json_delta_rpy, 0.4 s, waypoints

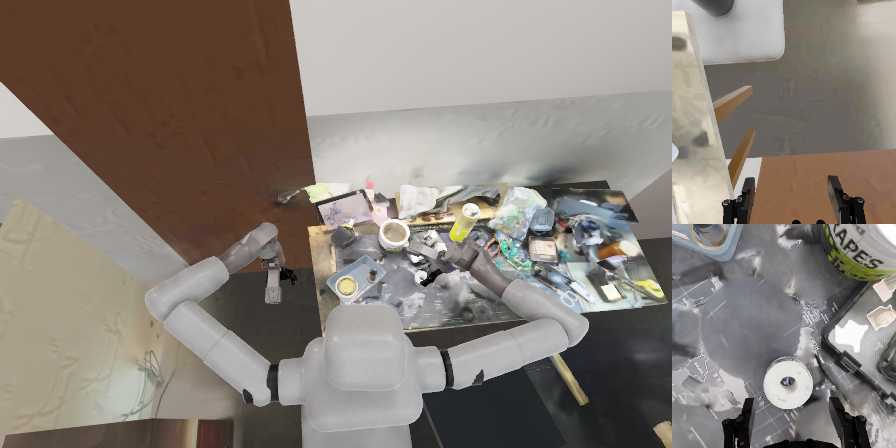R 367 -303 69, 14 21 -97, 85 -53 1, 70. L 359 231 127, -14 1 -99, 3 100 1, 68. Camera -94 43 1344, 49 -1 -87, -7 -100 -2

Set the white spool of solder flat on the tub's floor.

{"right": {"position": {"x": 4.3, "y": 8.5, "z": -38.6}, "rotation": {"roll": 0.0, "pitch": 0.3, "yaw": 0.1}}, "left": {"position": {"x": 0.1, "y": 0.2, "z": -0.1}, "grip": 0.96}}
